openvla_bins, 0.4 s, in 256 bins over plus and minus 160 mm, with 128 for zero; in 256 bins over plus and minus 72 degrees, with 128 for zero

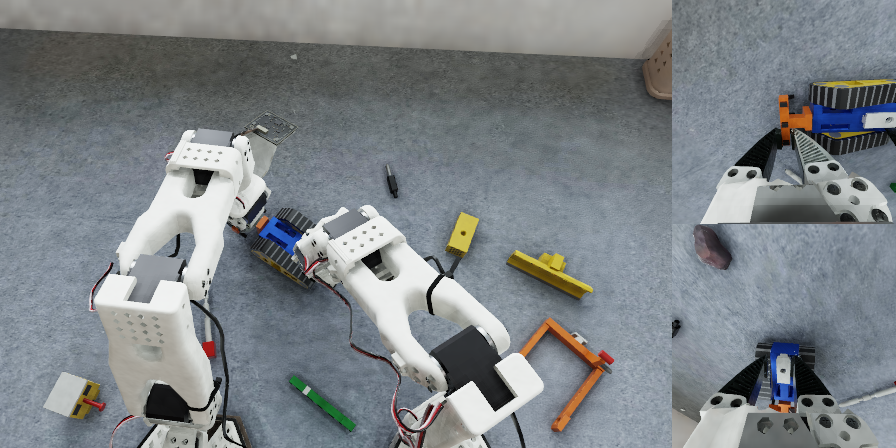R -20 43 546, -16 20 97, -59 77 -25, 14. L -97 3 568, -2 41 91, 85 49 -20, 7. Camera 553, 3 -41 -91

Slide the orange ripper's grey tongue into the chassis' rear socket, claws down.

128 128 128 128 128 128 0 130 128 128 128 128 128 0
